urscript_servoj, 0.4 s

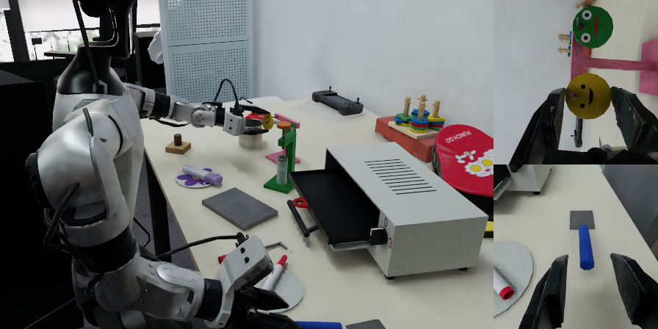R joints 60 -93 13 -15 82 -53 -5, 189 -352 69, 90 -7 -43, -7 -100 1, 39. L joints -29 67 -34 25 15 -17 11, 408 279 107, 96 -25 -16, -18 -7 -98, 43. Camera -17 -776 510, 30 85 -42, 94 -33 0
servoj([1.0505, -1.6195, 0.2297, -0.2678, 1.4399, -0.9291, -0.0889]) # right
rq_move(134) # right
servoj([-0.5050, 1.1705, -0.5995, 0.4388, 0.2672, -0.2946, 0.1957]) # left
rq_move(124) # left

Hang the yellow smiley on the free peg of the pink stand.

rq_move(131) # right
servoj([-0.5179, 1.1616, -0.6052, 0.4652, 0.2716, -0.3114, 0.1914]) # left
rq_move(132) # left
